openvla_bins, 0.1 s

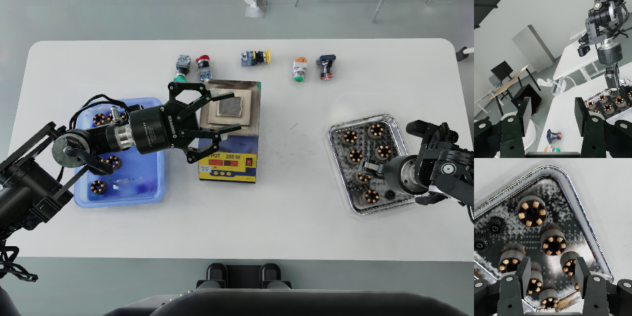R 318 36 800, -6 3 100, -95 -30 -5, 50. L -8 -79 594, 97 -24 8, 20 93 31, 52. Camera 859, -3 -28 -96

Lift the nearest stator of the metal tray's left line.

129 132 129 126 131 121 144 135 132 125 127 131 132 150
